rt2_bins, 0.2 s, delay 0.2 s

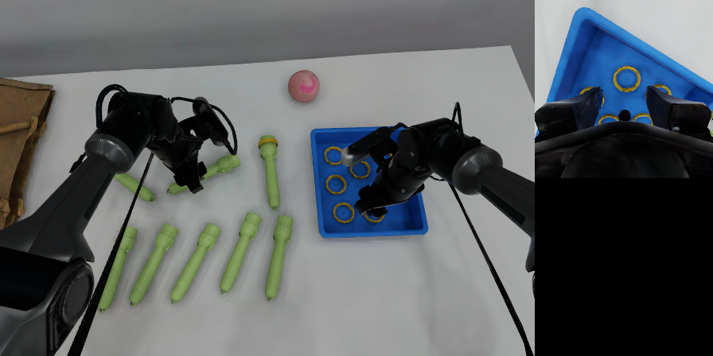R 392 -212 60, 1 1 -100, -45 89 0, 53. L 484 128 67, 10 -13 -99, 92 39 5, 43. Camera 166 18 747, 38 -4 -92, -8 -100 0

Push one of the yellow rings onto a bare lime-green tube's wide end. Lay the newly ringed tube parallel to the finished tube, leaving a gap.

0 127 128 124 128 128 128 121 127 128 125 128 129 128 146
